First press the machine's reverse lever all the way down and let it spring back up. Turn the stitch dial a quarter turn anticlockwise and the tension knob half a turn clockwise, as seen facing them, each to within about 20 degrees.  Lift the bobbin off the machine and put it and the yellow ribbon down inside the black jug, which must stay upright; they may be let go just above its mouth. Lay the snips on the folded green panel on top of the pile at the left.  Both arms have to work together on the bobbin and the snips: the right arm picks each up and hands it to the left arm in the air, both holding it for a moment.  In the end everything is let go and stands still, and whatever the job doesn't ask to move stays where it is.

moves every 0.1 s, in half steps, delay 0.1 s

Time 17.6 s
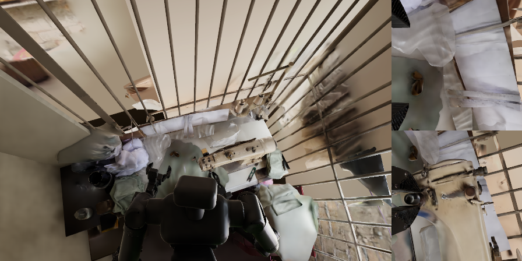C570 R527830295465514593590532529019e587765200 L444820311514558580598502482105e424751181

R500500500479500568490
R498500498479500568490
R498500500477500567490
R500500500477498567490
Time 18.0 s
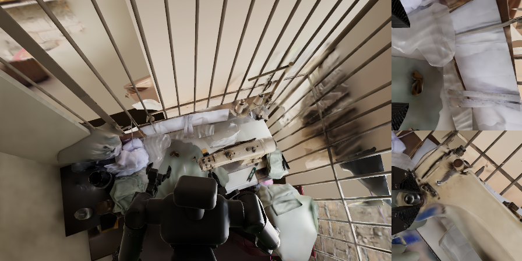C570 R528830295459509591562576520019e589765203 L444820311514558580598502482105e424751181

R500500500478498564490
R500500500478500563490e512490495
R500500502481500552490e506492495
R502500502484500544490
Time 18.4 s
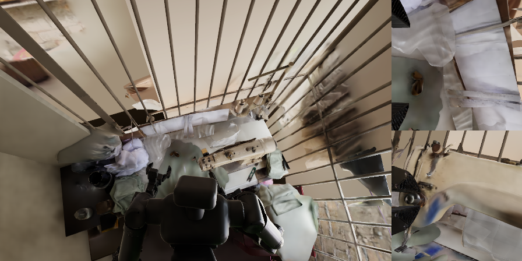C570 R528830296456503590520598507019e593763204 L444820311514558580598502482105e424751181

R502500502489500531490
R500502502492500521490
R500502500497500510515
R502502500498500502515
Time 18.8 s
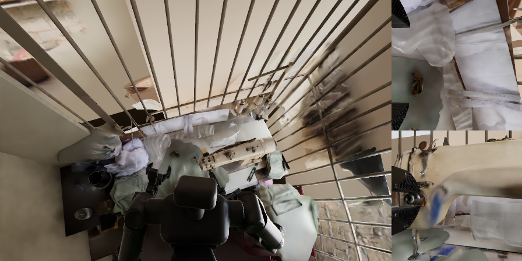C570 R529830296456500590499600499019e594763204 L444820311514558580598502482105e424751181

R502502502500500500514
R500500502500500500506
hold
hold
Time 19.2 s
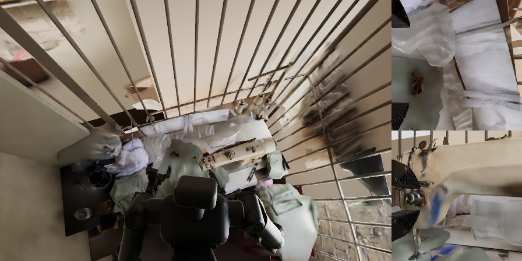C570 R529830295456500590498600499033e594763204 L444820311514558580598502482105e424751181

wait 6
R517496470502500498500
R532494442505500493500
R535470452523506466500
R530442481540512440500
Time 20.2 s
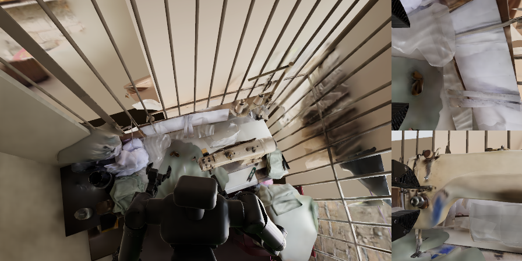C570 R531829291456499590499600501033e595761202 L444820311514558580598502482105e424751181

R526426497548516435500
R526426499548516435500
R526430501548514433500e463502472
R526432503548514433500e463504476
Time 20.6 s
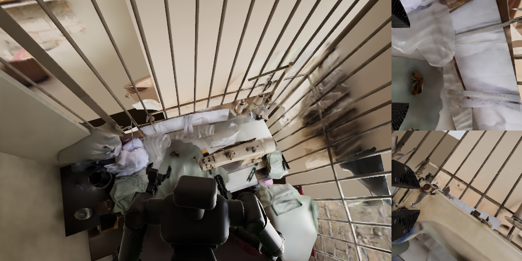C570 R536812288461485591551579535033e591760196 L444820311514558580598502482105e424751181

R535438507545516431500
R531442509545514429500
R532454521543512425500
R535466533537510424500
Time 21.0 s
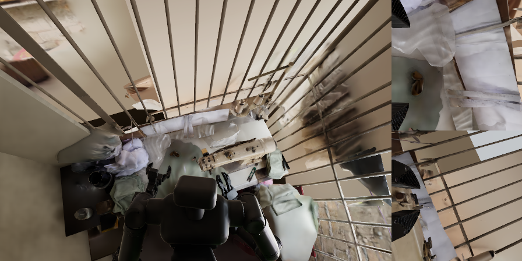C570 R539799289459475588580536548033e586761193 L444820311514558580598502482105e424751181

R541476546532508420500
R537484553528508419500e466496477
R532488561520496420500e495490486
R527488566512484420500
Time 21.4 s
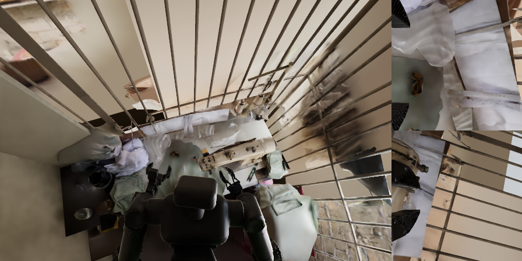C570 R542795298446485583582468548033e583759190 L444820311514558580598502482105e424751181

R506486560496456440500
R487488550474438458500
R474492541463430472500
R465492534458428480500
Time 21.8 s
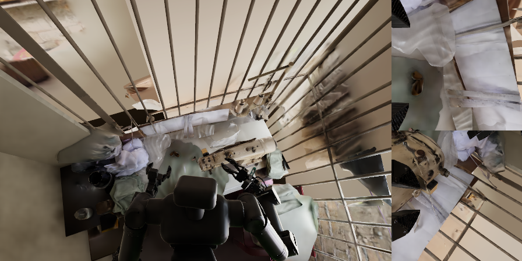C570 R544796308425513565550448569033e599754196 L444820311514558580598502482105e424751181

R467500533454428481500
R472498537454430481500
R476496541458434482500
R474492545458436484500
